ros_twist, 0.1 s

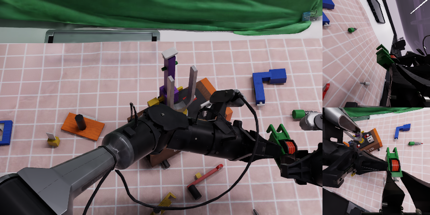R 288 -213 175, 47 33 -82, 21 -94 -26, 32. L 310 -175 173, 3 -93 -36, -47 -33 82, 0. Camera -1 14 861, 49 1 -87, 3 -100 0

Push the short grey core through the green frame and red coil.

right_twist: {linear: {x: 0.000, y: 0.000, z: 0.000}, angular: {x: 0.00, y: 0.00, z: 0.00}}
right_gripper: {position: 0.000}
left_twist: {linear: {x: 0.000, y: 0.000, z: 0.000}, angular: {x: 0.00, y: 0.00, z: 0.00}}
left_gripper: {position: 0.000}
